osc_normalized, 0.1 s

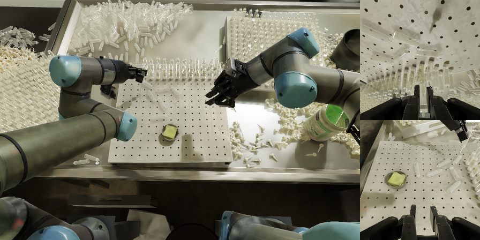R 446 -102 180, -1 62 -79, 100 1 0, 24. L 571 144 163, 56 -47 -69, 56 82 -11, 13. Camera 86 6 767, 43 -1 -90, 1 -100 1

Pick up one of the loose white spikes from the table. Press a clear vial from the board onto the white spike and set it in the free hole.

[0.000, 0.000, 0.000, 0.000, 0.000, 0.000, 0.44, 0.053, 0.017, -0.034, 0.023, -0.023, -0.056, 1.00]
